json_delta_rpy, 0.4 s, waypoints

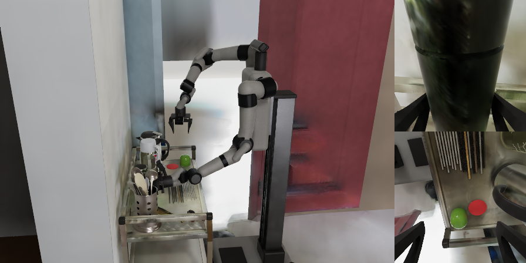R 386 -52 284, -1 0 -100, 99 -15 -1, 76. L 586 255 136, 99 9 -7, 9 -100 0, 64. Camera 511 1793 957, -11 -93 -34, -99 11 0

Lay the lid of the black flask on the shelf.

{"right": {"position": {"x": 17.8, "y": 50.3, "z": 19.7}, "rotation": {"roll": 0.1, "pitch": -0.2, "yaw": -5.5}, "grip": 0.86}, "left": {"position": {"x": -14.1, "y": -4.1, "z": 24.6}, "rotation": {"roll": 0.0, "pitch": -0.5, "yaw": -0.1}, "grip": 0.26}}
